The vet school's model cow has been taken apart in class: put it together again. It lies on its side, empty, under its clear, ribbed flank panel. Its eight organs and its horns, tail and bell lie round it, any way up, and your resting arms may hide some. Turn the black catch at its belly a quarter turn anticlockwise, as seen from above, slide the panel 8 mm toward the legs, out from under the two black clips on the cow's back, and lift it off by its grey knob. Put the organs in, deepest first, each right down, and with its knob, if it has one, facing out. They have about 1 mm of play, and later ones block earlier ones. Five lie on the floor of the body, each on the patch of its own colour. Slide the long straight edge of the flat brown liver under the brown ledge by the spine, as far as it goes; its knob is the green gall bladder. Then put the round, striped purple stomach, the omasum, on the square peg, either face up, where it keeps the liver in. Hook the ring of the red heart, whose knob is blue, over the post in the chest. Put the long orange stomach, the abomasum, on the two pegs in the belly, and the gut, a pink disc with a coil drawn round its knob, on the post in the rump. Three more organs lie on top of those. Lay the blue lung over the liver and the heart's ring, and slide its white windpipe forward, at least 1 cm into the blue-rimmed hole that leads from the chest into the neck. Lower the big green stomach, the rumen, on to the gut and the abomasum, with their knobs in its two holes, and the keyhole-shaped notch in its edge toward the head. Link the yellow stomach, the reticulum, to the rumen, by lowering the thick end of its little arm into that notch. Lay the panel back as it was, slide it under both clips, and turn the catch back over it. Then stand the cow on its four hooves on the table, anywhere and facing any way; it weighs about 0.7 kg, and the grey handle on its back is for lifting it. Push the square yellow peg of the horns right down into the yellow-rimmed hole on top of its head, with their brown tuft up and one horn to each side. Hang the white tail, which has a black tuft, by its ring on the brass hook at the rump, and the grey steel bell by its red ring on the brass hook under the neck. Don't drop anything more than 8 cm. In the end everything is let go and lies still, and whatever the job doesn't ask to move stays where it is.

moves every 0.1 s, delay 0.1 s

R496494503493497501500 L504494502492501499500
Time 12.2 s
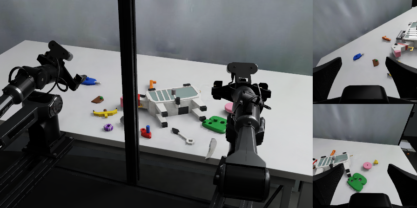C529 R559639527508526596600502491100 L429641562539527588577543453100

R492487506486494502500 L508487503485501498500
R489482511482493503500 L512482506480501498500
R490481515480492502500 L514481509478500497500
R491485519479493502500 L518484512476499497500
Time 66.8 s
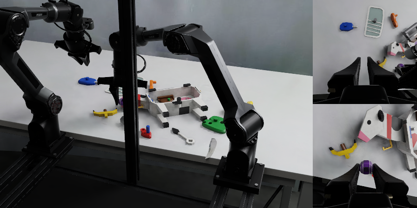C529 R469671556496600504599504490030 L436642577515588545594501466015

R532484523503489501490
R525487517502492501490
R526491514501492500490
R531494512500490499490
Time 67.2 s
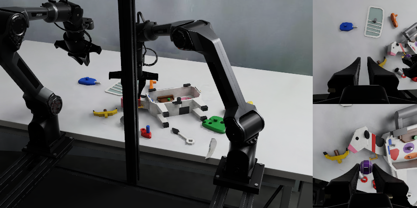C529 R478668563496600505600504500030 L436642577515588545594501466015

R537496513500488498490
R527495510500492499490
R528496508500492499490
R533498506499490499490
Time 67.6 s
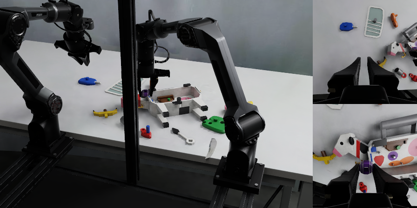C529 R489669567498600503599501510030 L436642577515588545594501466015

R539499507499488498490
R529498506499492499490
R525500505500493500490
R524501503500493500490
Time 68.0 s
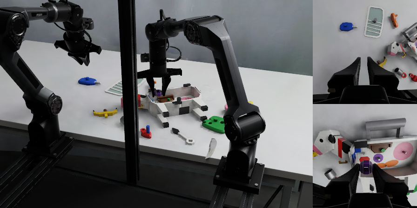C529 R500670569501600499598499520030 L436642577515588545594501466015

R524503502500492500490
R522502503500493500490
R514499503501495501490
R506501503502498502490
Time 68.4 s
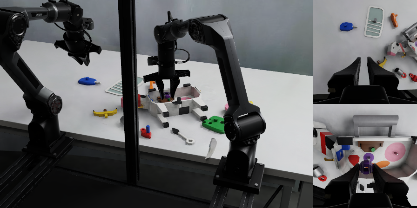C529 R507672570502600497596499528030 L436642577515588545594501466015

R502503502
R500504502
R499505501
R499506501
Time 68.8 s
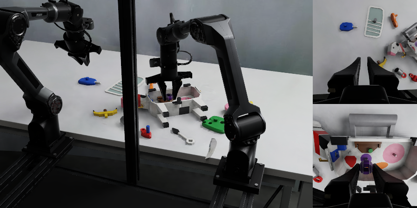C529 R508674570502600498596499529030 L436642577515588545594501466015

R500507500
R500508500
R500506500
R500504500
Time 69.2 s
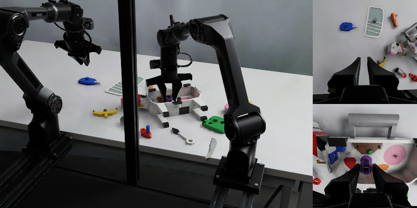C529 R508676570501600498596499529030 L436642577515588545594501466015

R500502500
hold
hold
R500502499
R500503499
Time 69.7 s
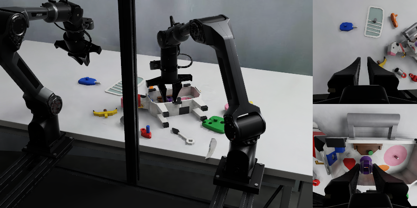C529 R509677570501600499596499529030 L436642577515588545594501466015

R499503500
R499503500
R499503500
R500504499
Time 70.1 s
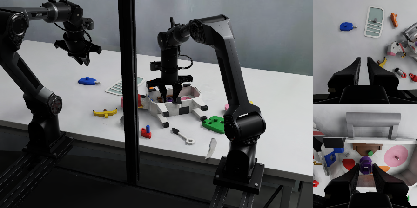C529 R509678570501600499596499529030 L436642577515588545594501466015

R500506499
R499508499
R499509500
R499509500
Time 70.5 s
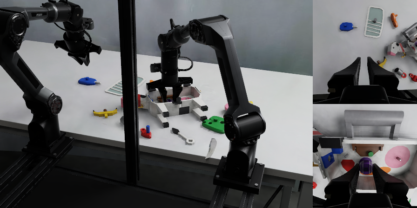C529 R509680570501600499596499529030 L436642577515588545594501466015

R500510499
R500507499
R500503499
R500502499
